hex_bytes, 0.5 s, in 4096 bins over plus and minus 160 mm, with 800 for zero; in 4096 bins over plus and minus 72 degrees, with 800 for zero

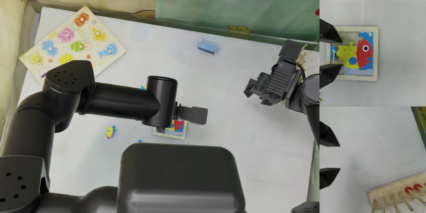R 301 1209 220, 0 100 0, 89 0 -46, 41. L 9 1308 161, 0 100 -1, -15 -1 -99, 40. Camera 1331, 0 99 15, 100 0 0

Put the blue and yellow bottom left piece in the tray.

80080080080080080098A5BD55D71B7FE7F7C3F981
